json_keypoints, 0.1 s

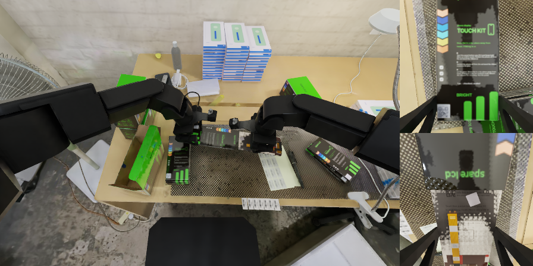R 490 -172 109, 1 1 -100, 99 -17 1, 71. L 524 28 106, -6 -41 -91, -99 17 -1, 77. Base. Camera 217 23 647, 50 -1 -87, 0 -100 1
{"right": {"points": [489.4, -173.2, 229.4, 445.6, -164.6, 109.0, 535.2, -179.9, 109.7]}, "left": {"points": [531.2, 77.1, 215.7, 475.8, 36.1, 106.1, 571.8, 19.8, 106.9]}, "base": [0.0, 0.0, 0.000]}

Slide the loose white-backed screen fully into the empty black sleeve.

{"right": {"points": [490.9, -169.2, 228.9, 457.2, -162.3, 108.7, 526.6, -174.3, 109.2]}, "left": {"points": [531.4, 77.3, 215.5, 484.5, 35.1, 105.9, 563.5, 21.8, 106.5]}}
